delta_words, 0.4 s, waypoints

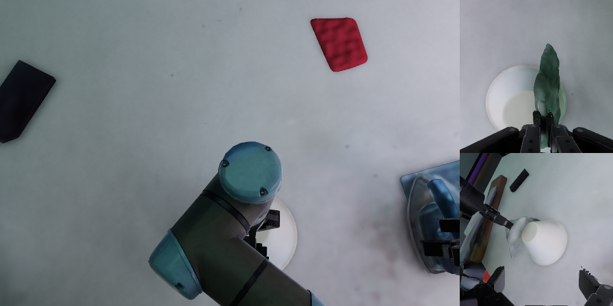R 318 800 84, -79 61 9, 58 68 46, 87. L 14 890 109, -4 100 -9, -100 -4 5, 9. Camera 1074, 0 96 26, 100 0 0

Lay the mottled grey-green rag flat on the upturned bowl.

R right 0 tipaway 0 open 1 L right 50 down 30 tipaway 3 tipleft 3 close 9
